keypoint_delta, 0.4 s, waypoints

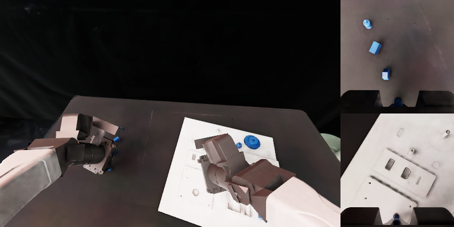R 138 507 121, -10 91 41, 97 0 23, 9. L -210 516 176, 17 91 38, 91 0 -40, 12. Camera 550, 2 78 63, 100 -2 0

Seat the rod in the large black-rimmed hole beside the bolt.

R500503500509500501490501497 L500500500488500505511500495
